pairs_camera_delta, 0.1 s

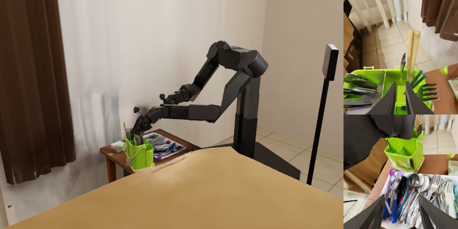R -49 15 1926, -36 70 -62, -81 9 58, 50. L -209 96 1737, -73 65 -23, -44 -18 88, 14. Camera 868, 0 -94 -34

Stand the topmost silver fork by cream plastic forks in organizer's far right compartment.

R: position x=+0 y=+0 z=+0 grip=+1 | L: position x=+22 y=-28 z=-2 rotation rx=-0.7 ry=-0.2 rz=+1.9 grip=+17
